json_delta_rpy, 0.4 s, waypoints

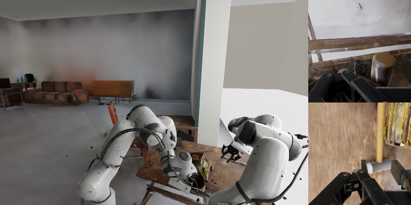R 687 -235 173, -7 48 -88, -1 88 48, 45. L 446 27 28, 36 14 -92, 4 99 16, 75. Camera -499 -203 840, 89 41 -22, 42 -91 0

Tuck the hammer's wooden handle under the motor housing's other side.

{"right": {"position": {"x": 0.3, "y": 0.0, "z": -0.1}, "rotation": {"roll": 0.0, "pitch": -0.1, "yaw": 0.0}}, "left": {"position": {"x": -38.2, "y": 21.5, "z": 37.1}, "rotation": {"roll": -0.2, "pitch": 5.9, "yaw": 1.1}}}
